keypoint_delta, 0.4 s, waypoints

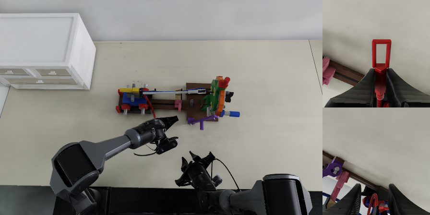R 65 920 164, -26 66 71, -77 30 -56, 29. L -48 908 284, 3 93 36, -91 17 -37, 11. Camera 989, -4 93 37, 100 4 0

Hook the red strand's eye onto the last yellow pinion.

R500500500504499502497502497 L549468499523487532491480535
